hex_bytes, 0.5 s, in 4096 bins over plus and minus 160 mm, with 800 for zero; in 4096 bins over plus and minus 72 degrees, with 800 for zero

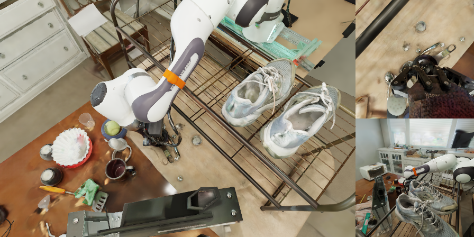R -79 742 301, 40 92 3, -11 8 -99, 38. Camera 790, -1 89 46, 100 1 0

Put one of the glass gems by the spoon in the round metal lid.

9C377199886D84E65C91B
